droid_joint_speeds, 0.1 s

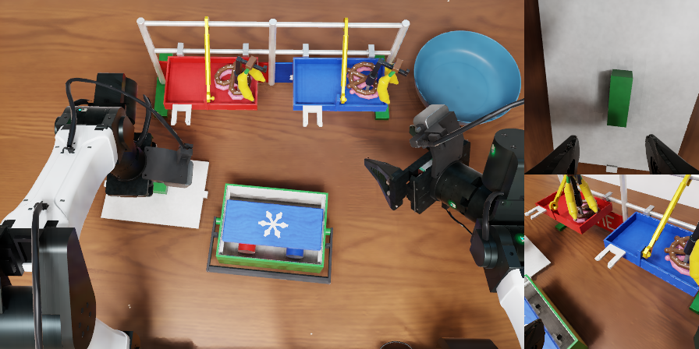R joints 1 59 41 -17 -37 -15, 310 -152 218, 66 59 -47, 61 -78 -12, 88. L joints -1 98 64 -52 2 90, 313 245 71, 8 -3 -100, -100 2 -8, 41. Camera 28 32 901, 33 1 -94, 1 -100 -1

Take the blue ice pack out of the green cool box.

[0.48, 0.41, 0.46, -0.58, 0.29, -0.24, 0.02, 0.14, -0.31, -0.23, 0.26, 0.20, -0.37, 0.54]
